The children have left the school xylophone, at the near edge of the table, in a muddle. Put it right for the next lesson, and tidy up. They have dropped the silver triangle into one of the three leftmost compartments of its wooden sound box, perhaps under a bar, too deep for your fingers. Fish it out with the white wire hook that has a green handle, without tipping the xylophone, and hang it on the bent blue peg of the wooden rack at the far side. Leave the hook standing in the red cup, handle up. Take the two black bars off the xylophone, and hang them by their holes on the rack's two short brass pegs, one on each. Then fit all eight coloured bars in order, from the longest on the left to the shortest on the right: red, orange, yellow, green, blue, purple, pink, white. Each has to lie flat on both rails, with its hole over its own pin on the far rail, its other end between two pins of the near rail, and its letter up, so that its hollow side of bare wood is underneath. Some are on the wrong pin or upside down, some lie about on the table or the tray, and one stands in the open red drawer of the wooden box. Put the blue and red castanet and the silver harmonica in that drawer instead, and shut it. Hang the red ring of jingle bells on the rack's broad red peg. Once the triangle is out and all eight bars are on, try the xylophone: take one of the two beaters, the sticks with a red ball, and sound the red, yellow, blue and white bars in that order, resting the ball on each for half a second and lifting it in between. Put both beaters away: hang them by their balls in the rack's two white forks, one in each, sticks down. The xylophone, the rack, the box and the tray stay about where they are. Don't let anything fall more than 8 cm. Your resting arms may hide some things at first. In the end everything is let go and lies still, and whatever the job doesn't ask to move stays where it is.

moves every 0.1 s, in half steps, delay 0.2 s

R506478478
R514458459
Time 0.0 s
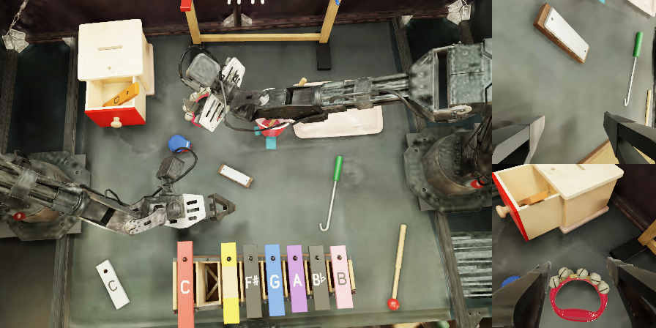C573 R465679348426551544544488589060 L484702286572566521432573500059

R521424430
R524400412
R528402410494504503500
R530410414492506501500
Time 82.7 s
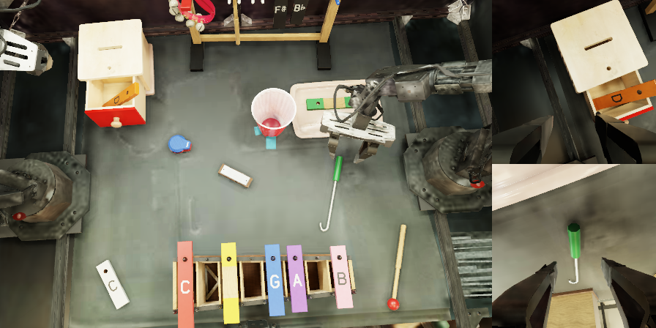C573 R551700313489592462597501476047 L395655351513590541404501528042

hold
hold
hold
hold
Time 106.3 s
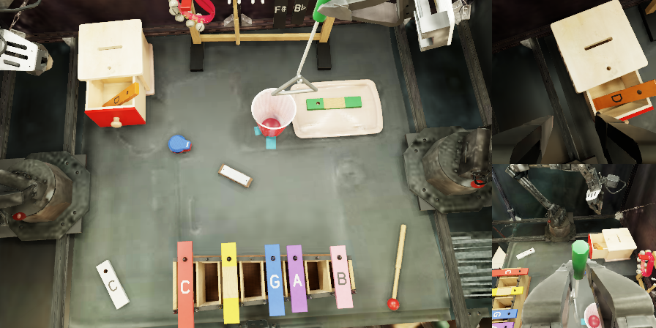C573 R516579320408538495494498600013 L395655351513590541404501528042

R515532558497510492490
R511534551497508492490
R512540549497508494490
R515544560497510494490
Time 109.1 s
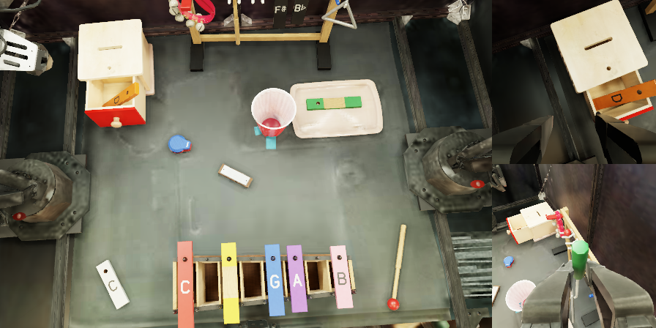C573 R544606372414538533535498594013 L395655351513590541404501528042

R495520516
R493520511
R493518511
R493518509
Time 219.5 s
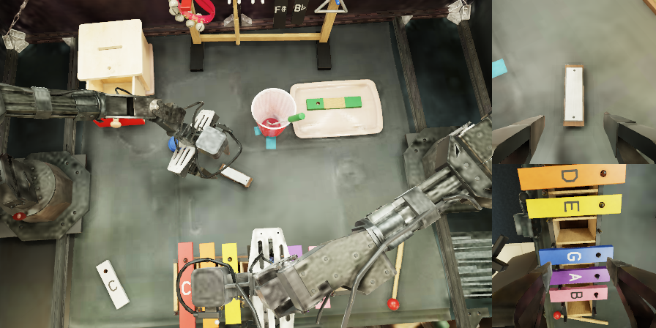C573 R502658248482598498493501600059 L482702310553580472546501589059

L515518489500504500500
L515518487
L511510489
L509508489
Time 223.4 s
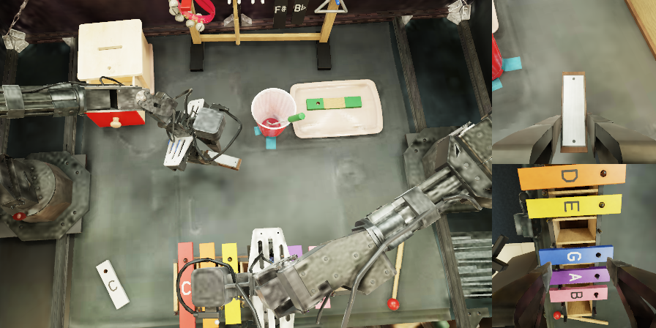C573 R502658248482598497493501600059 L480688311556579474525514596025

L449446533489460511490
L449456535489460513490
L448472537491460515490
L448482537491460515490
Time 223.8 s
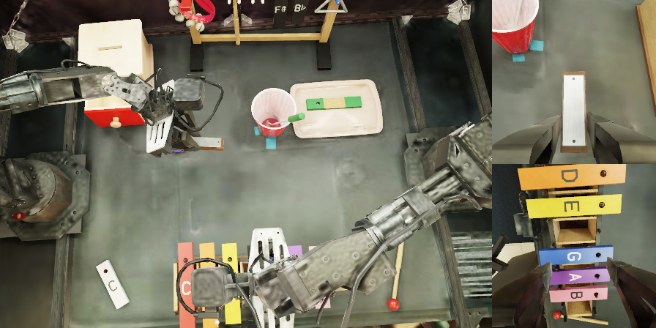C573 R502658248482598497493501600059 L471676316556580481499523597025

L446494537490460517490
L444500537490458517490
L446504537490458517490
L446504537490458517490
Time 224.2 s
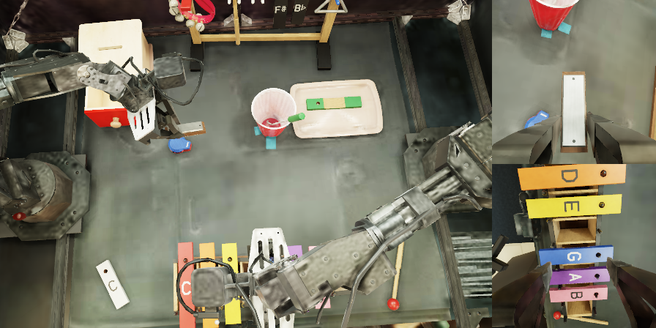C573 R502658248482598497493501600059 L462673321552585489473529592025

L446504537492458517490
L446504537492458517490
L449504535495458516490
L449506535495458516490
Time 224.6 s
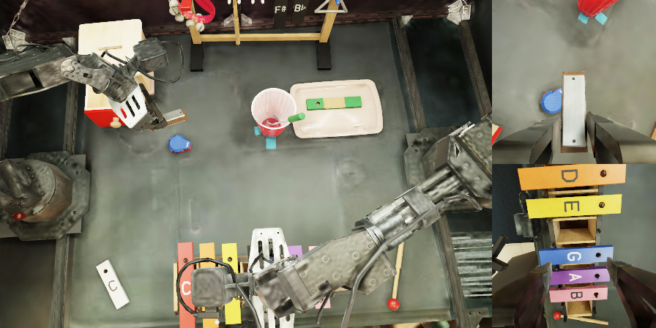C573 R502658248482598497493501600059 L452673327545589496447530579025

L449506535495458516490
L449506535495456516490
L449506535495456516490
L449506533497456516490
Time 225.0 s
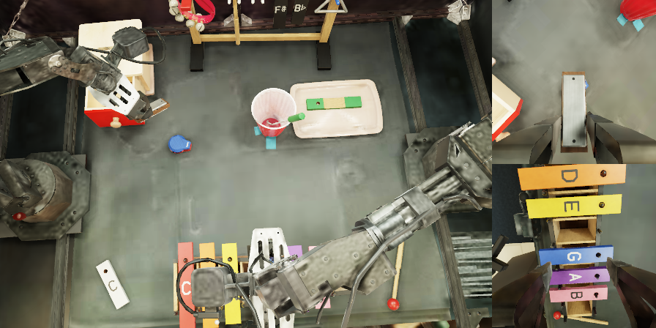C573 R502658248482598497493501600059 L443673332537593503426528561025

L449506533497456516490
L449504533497456516490
L449504535499456516490
L451502536501456516490
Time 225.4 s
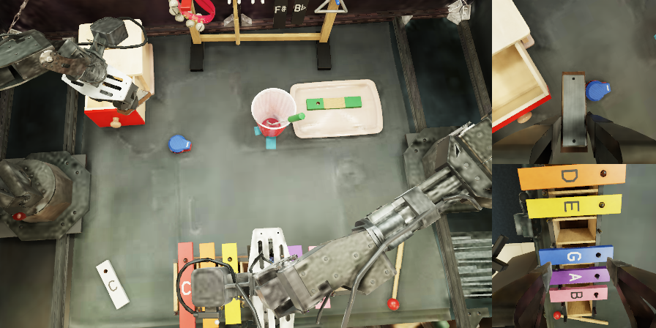C573 R502658248482598497493501600059 L434674336528596509410523538025

L452500536501456514490
L454498538501456514490
L456504538501458516490
L458514536498460520490
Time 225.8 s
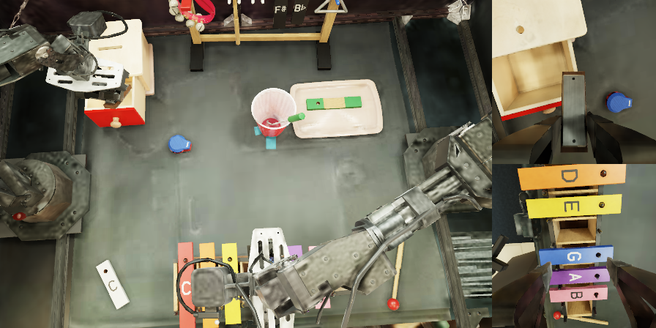C573 R502658248482598497493501600059 L426674340516598513402515512025

L471530527494474520490
L484542521490486517490
L493550515493494511490
L497552514497496506490
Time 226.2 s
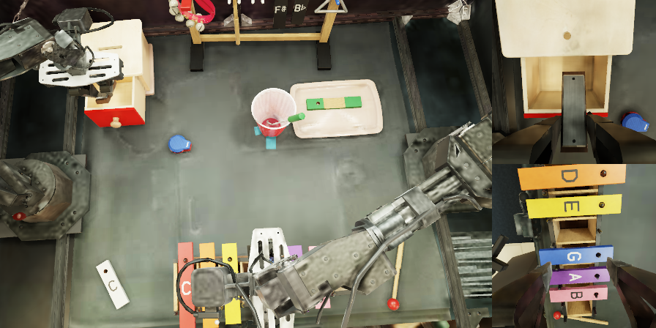C573 R502658248482598497493501600059 L419678344504599512400505492025

L494542518
L494532524
L491526527
L491522529
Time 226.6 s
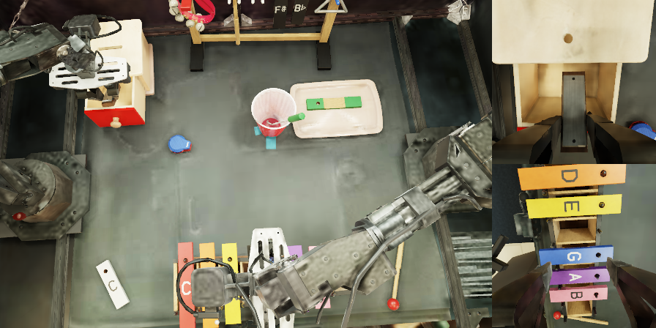C573 R502658248482598497493501600059 L419684345502599510400503491025

L491526527
L493526528
L496532520
L497538514
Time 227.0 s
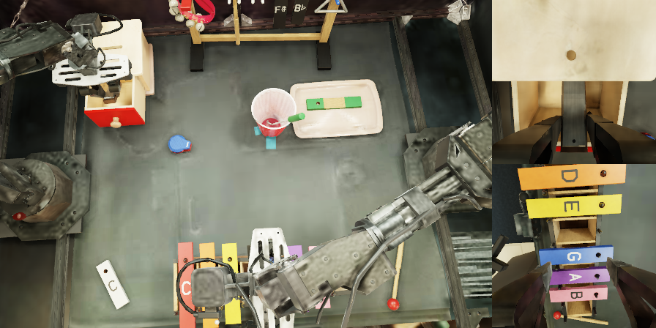C573 R502658248482598497493501600059 L419688349501600510401502490025

L495530510
L493530505
L493530505
L493532505
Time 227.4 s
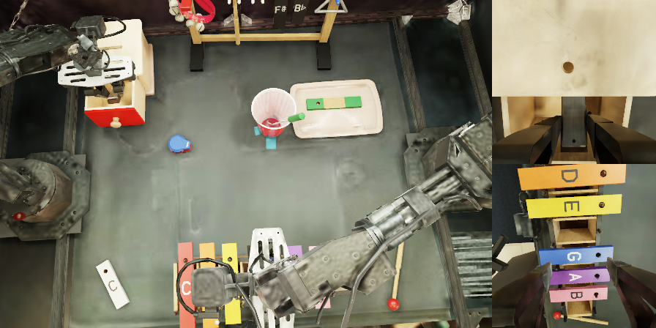C573 R502658248482598497493501600059 L419692351502599510401503490025

L493524505
L494522503
L492522503
L492524503
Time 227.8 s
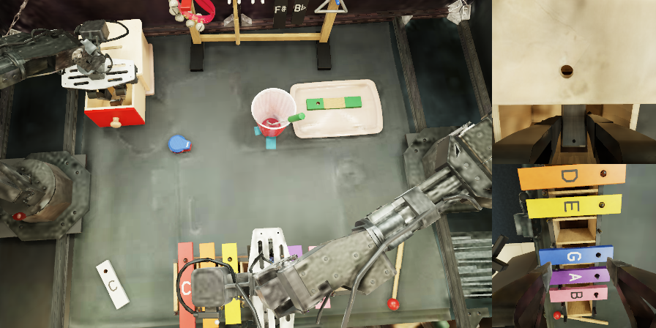C573 R502658248482598497493501600059 L419695351502599510401503490025

L494526503
L492522503
L494516503
L493512505
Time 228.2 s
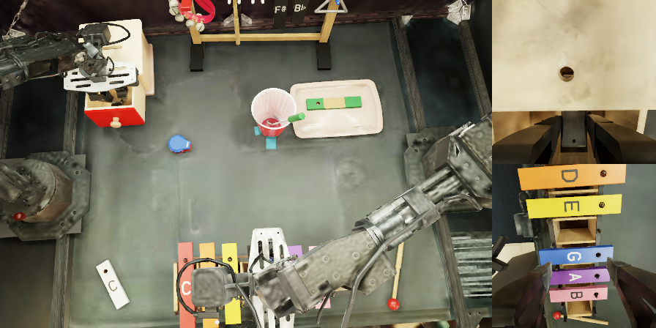C573 R502658248482598497493501600059 L419698351502599510400502491025

L494510503
L494508503
L494508503
L494506503
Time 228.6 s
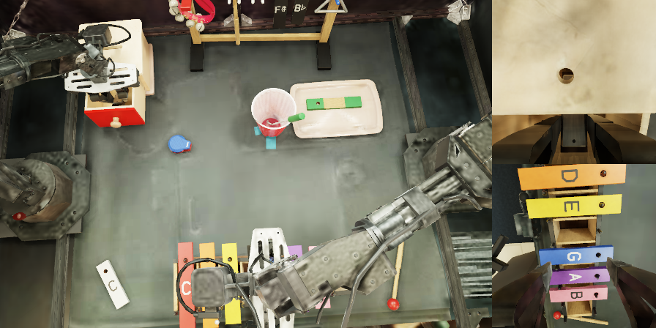C573 R502658248482598497493501600059 L419699351501599510400502491025

L496504504
hold
hold
hold
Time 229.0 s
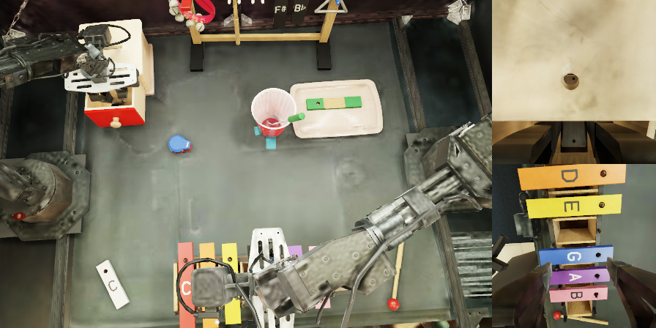C573 R502658248482598497493501600059 L418700351500600510401501490025

hold
L500500498500500500514
L500500498500500500510
L500500498500500500508
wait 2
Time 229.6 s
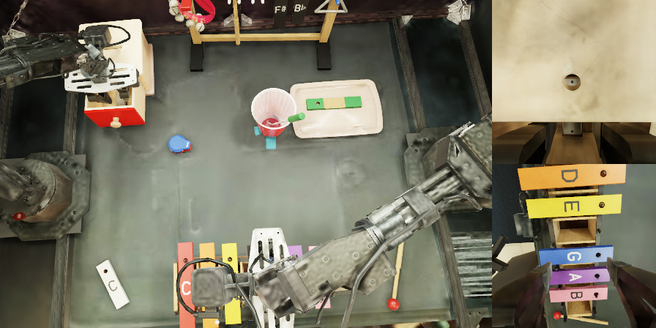C573 R502658248482598497493501600059 L418700351500600510401501490034

hold
L500474500
L500452500
L504428502
L507416507
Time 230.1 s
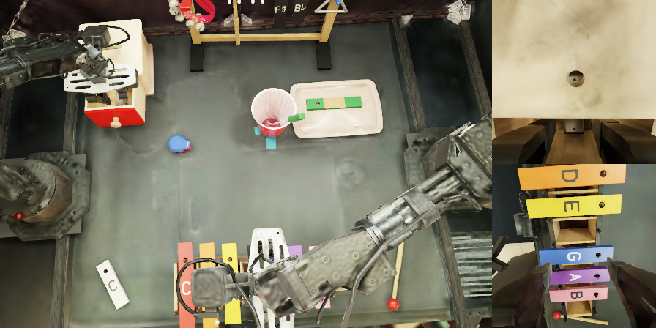C573 R502658248482598497493501600059 L417699350499600509401500489034

L516414496502516498505
L524416482500530498505
L533430469500540498510
L538440463498542498508
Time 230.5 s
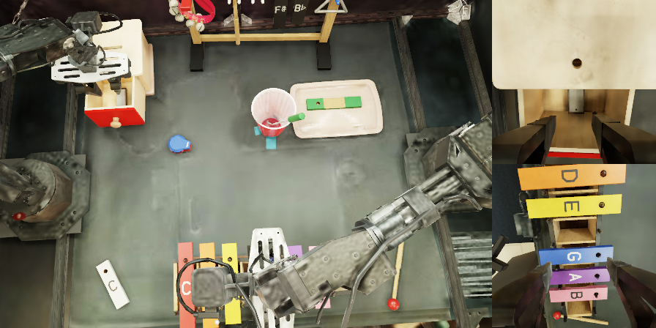C573 R502658248482598497493501600059 L417686349499600508400499493037

L540458460498542500511
L542468456498542500507
L545480452498544498510
L545486452498542498507
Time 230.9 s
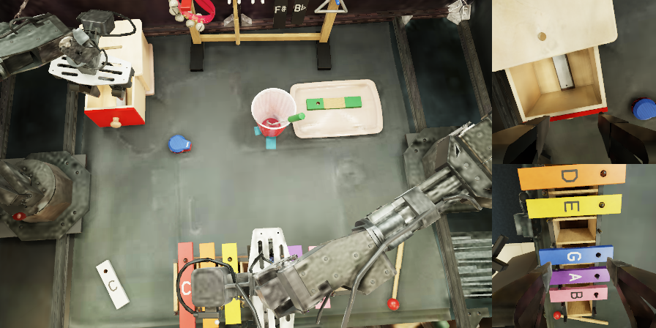C573 R502658248482598497493501600059 L423679342499600506402498517049

L542498454498542498506
L540508456496544498500
L536524459496544500500
L527540464496542502500
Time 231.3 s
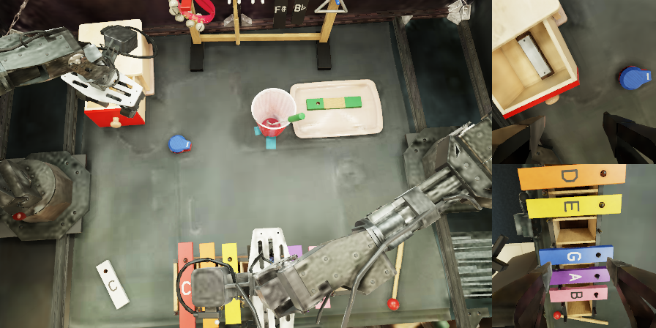C573 R502658248482598497493501600059 L429678334501600504409499542058

L518530478496528500500
L514530483496524500500
L512532483498522500500
L511532485498522502500
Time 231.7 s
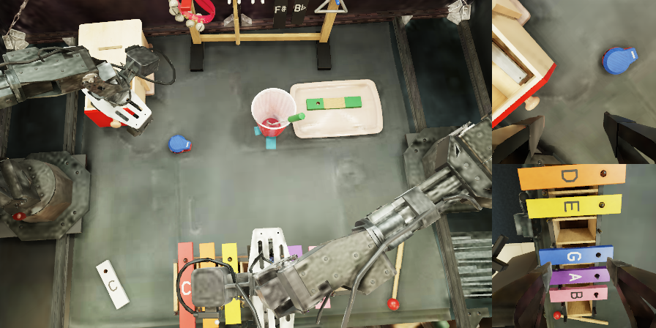C573 R502658248482598497493501600059 L433683328501600502420500561059

L511524487498518502500
L509520489498516500500
L509518491498514500500
L507518491498514500500
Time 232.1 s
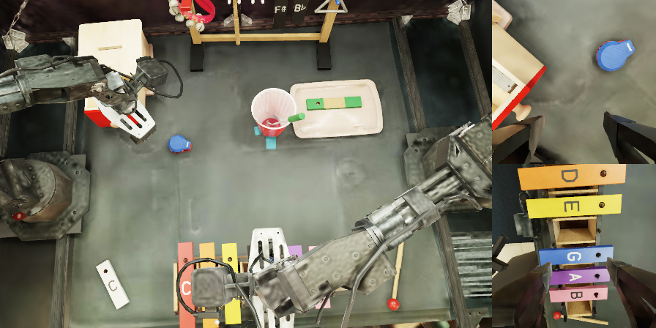C573 R502658248482598497493501600059 L435688327501600501427500569059

L507518489498514500500
L507516491498512502500
L507516489498512502500
L507512493498510500500
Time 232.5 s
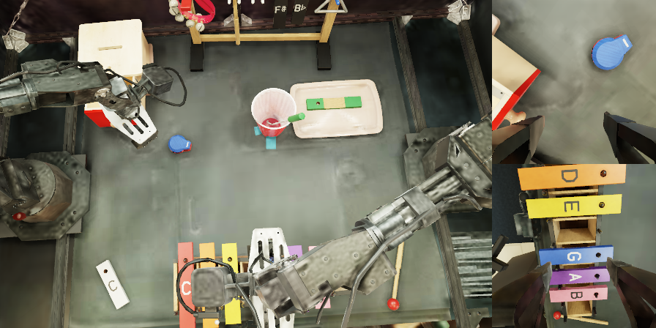C573 R502658248482598497493501600059 L435690326501600500432500574059

L505506494498506500500
L502502496
L504502496
L502502496
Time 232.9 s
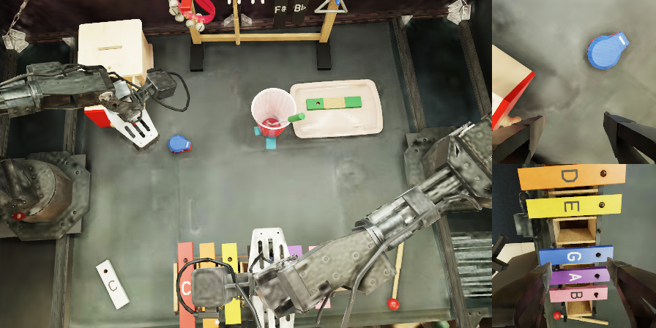C573 R502658248482598497493501600059 L436692325501600500435501576059

L504500496
hold
hold
hold
hold
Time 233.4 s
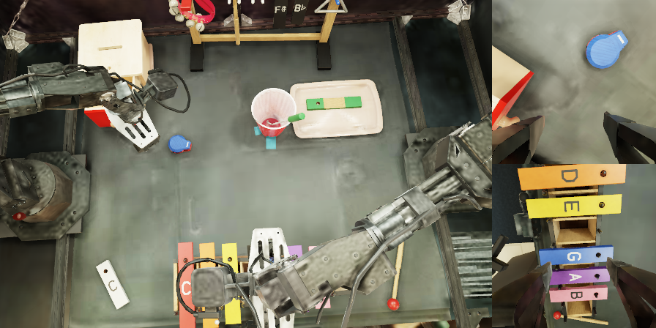C573 R502658248482598497493501600059 L436692324500600499436501577059

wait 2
L528514505500506498500
L554528507500514498500
L572534509502516498500
L570532506502514498500
L566530508500514498500
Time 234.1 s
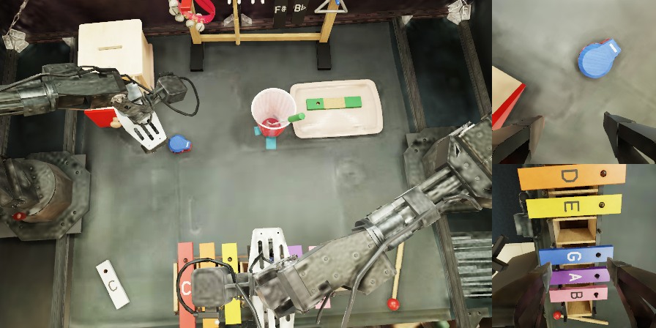C573 R502658248482598497493501600059 L441696325500600499440501580059

L553532509500512498500
L543532508502508498500
L532524505
L520522504
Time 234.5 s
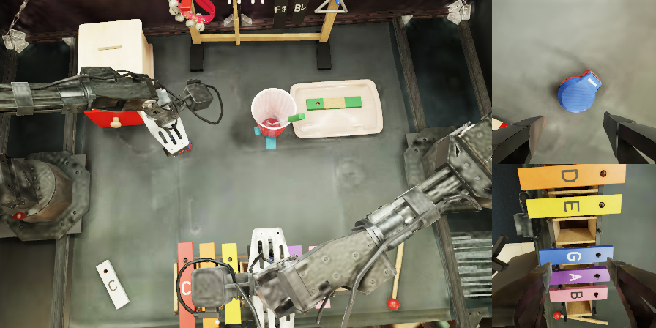C573 R502658248482598497493501600059 L451702326500600499447501585059

L512520505
L508518505500500498500
L504510502
L500510502
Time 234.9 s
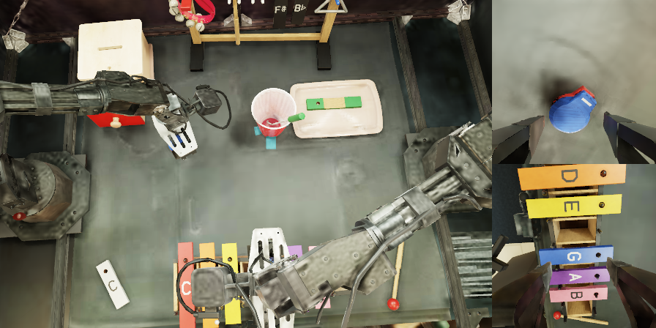C573 R502658248482598497493501600059 L455707326500600499448501586059

L500512502
L500514502
L496516502
L496512500
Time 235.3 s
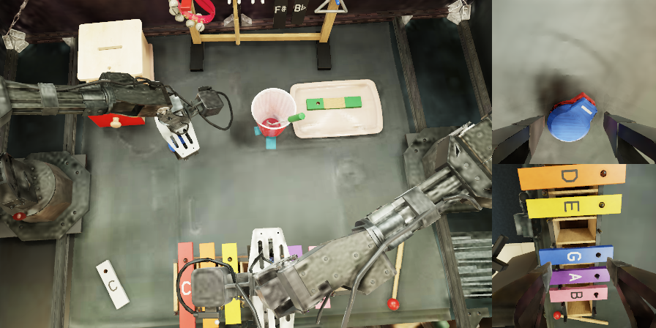C573 R502658248482598497493501600059 L455709326500600499448501586059

L492508499
L492506499
L492504499
L492502499
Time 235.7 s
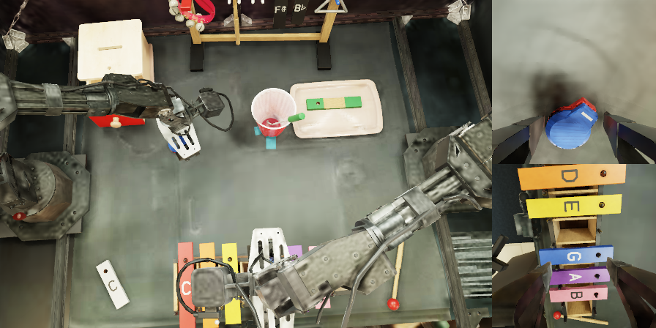C573 R502658248482598497493501600059 L456711326501600499449501586059

L492500499
L492500499
L496500500
hold
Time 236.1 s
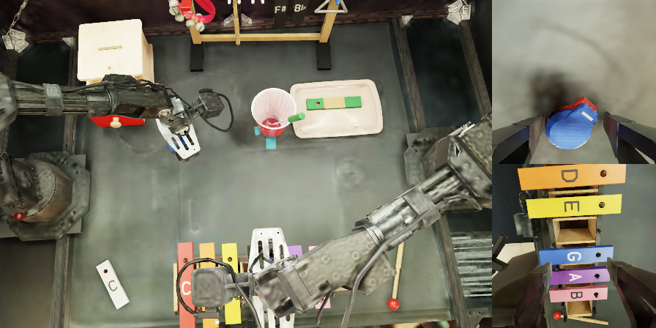C573 R502658248482598497493501600059 L455711326500600499449501586059

hold
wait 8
L500500502500500500460
L500498502500500498460
L500500500500500500460
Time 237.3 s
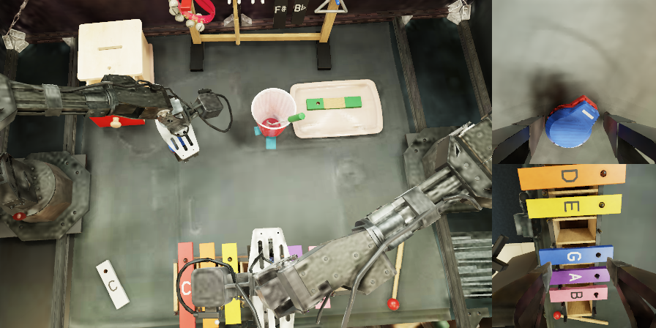C573 R502658248482598497493501600059 L455711326500600499449501586052

L500500500500500500460
L498500502500500500460
L498500502500500500460
hold
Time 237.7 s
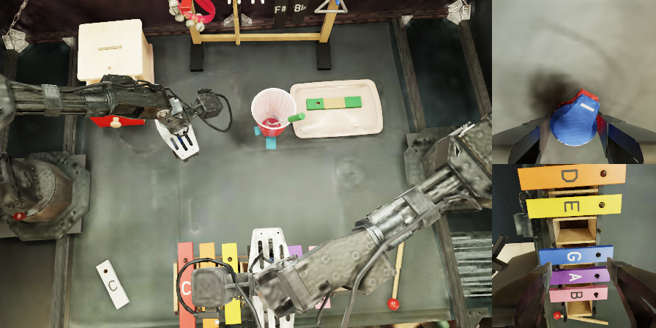C573 R502658248482598497493501600059 L455711326501600499448501586043

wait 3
L500482500
L500462500
L496436504503492494490
L493420511505482484490
L484410521508470479490
L472410522508464481490
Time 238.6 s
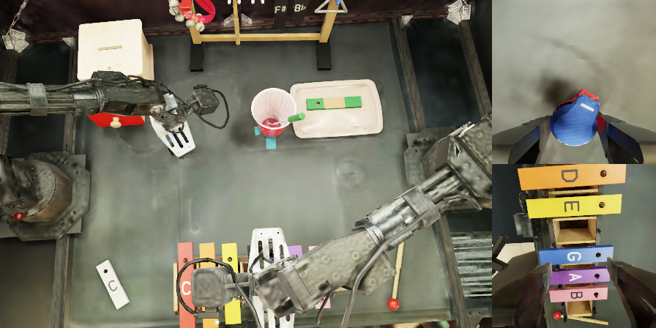C573 R502658248482598497493501600059 L454704326503600500447502585043

L466418523506460482490
L462426525503460484490
L455446528501458488490
L451458530501456492490
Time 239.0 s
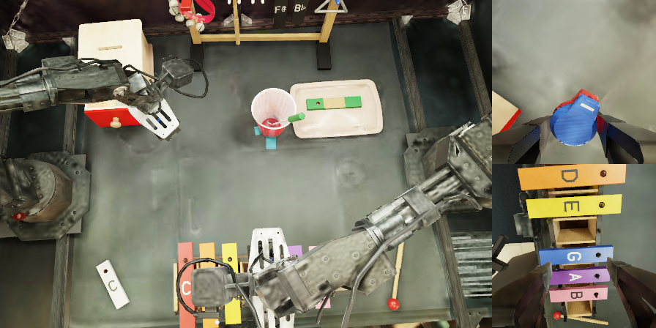C573 R502658248482598497493501600059 L449688330515599506430506571043

L447476531498456496490
L445488533496456500490
L444498537494456501490
L442504537492456503490
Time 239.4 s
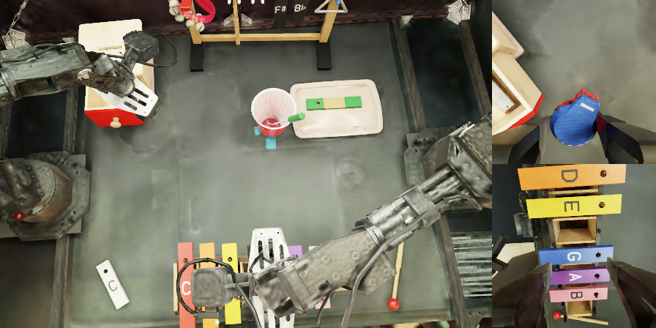C573 R502658248482598497493501600059 L441680336519598512414511550043

L445506535492456503490
L445506535491456505490
L445506535491456505490
L445508535491454505490
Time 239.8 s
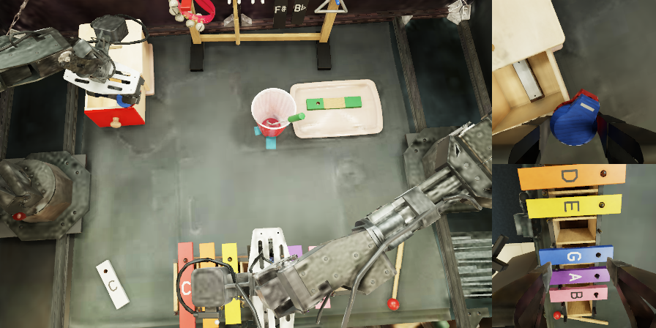C573 R502658248482598497493501600059 L431679342515598513404512524043

L451522530487460509490
L457538526483466512490
L474552516479478514490
L487554511479488514490
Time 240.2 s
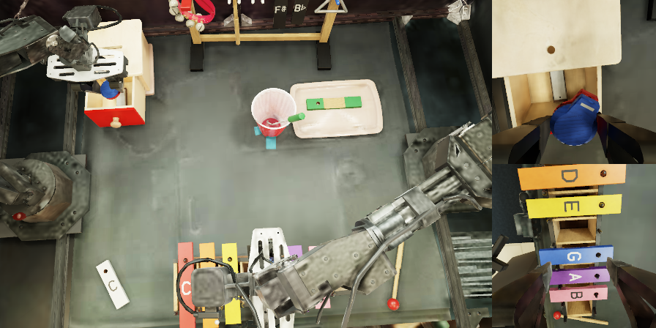C573 R502658248482598497493501600059 L421681348509599510400509498043

L499536506485496511490
L503532506493498505490
L505532507
L504536504
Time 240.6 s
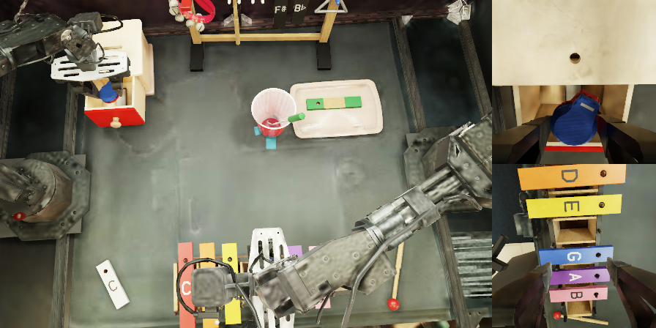C573 R502658248482598497493501600059 L418688349502600501400502491043

L500528498
L498526498
L498526496496498504490
L498528498496498504490
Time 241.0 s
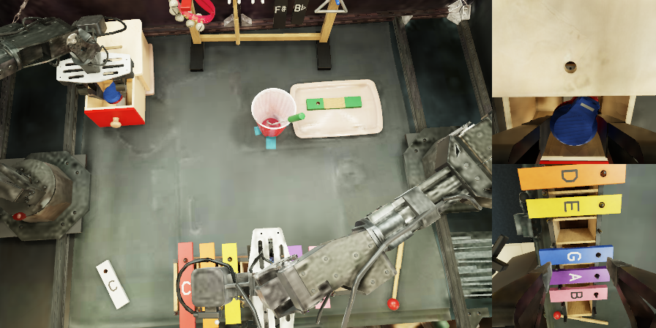C573 R502658248482598497493501600059 L419692350503600502400503490043

L500528498
L500528498
L498526498
L498520498
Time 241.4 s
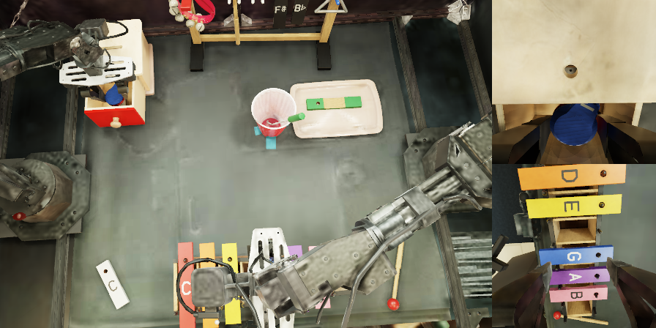C573 R502658248482598497493501600059 L419695350502600501401503490043

L498514498
L498512498
L498510496
L498510496
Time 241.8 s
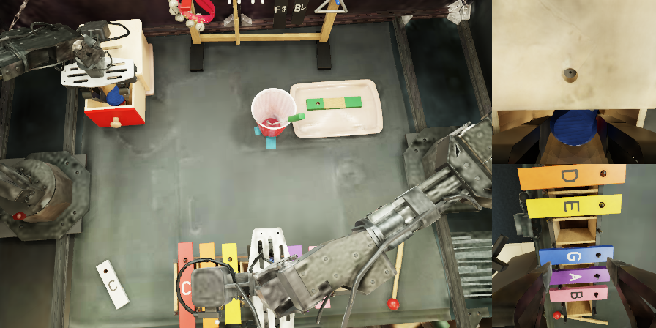C573 R502658248482598497493501600059 L419696350502600501401503490043

L498510496
L500508498
L500504500
hold
hold
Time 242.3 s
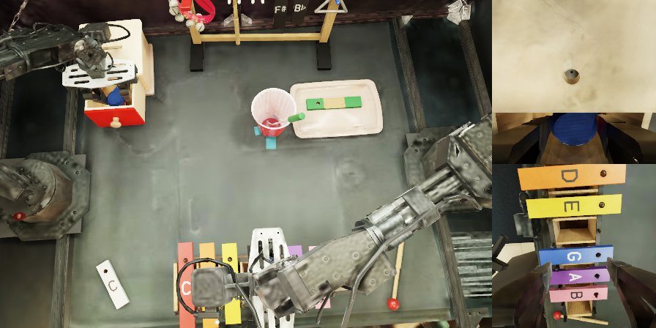C573 R502658248482598497493501600059 L418697349501600500401501490043

hold
L500500500500500500514
L500500500500500500509
L502498500500500500507
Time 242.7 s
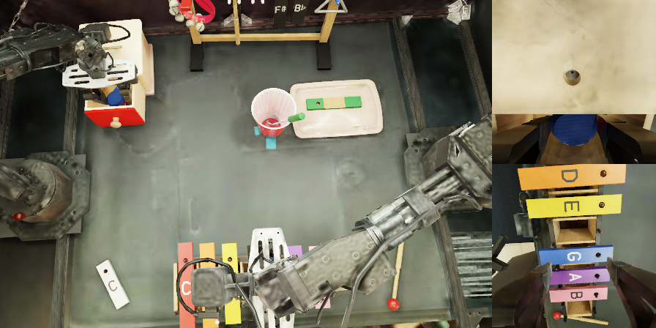C573 R502658248482598497493501600059 L418698349501600500401501490044

hold
hold
hold
L502476502
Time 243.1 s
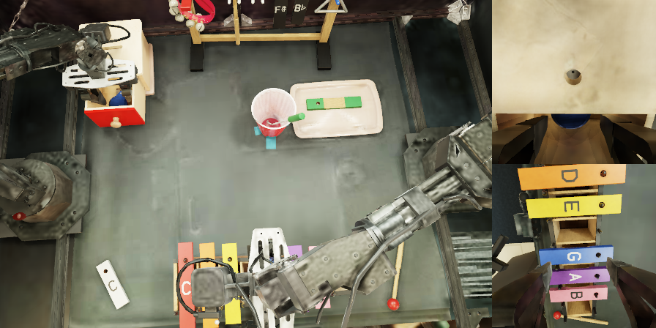C573 R502658248482598497493501600059 L418698349501600500401501489052

L502452502
L502428502
L504414502504502498500
L503432486506516503489
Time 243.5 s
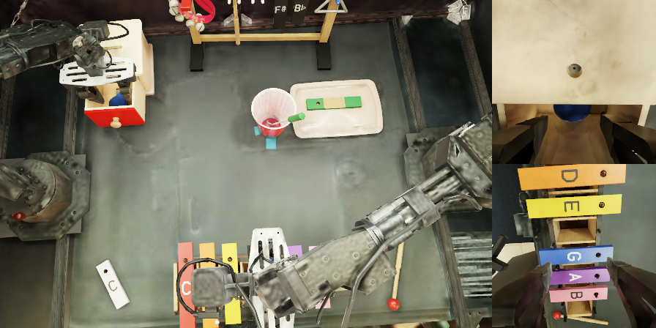C573 R502658248482598497493501600059 L418694349500600498401500489052

L505454470510532505489
L508474461511542507482
L504488456509544509487
L500498454509544511481
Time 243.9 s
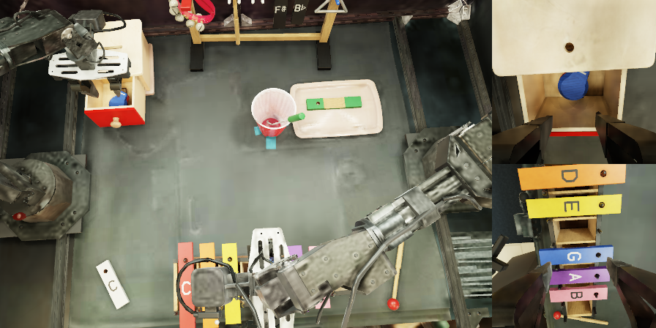C573 R502658248482598497493501600059 L418684346498600502400498500040

L498500454509544511487
L498500454509544511483
L498500454509544511489
L498504458509544513493
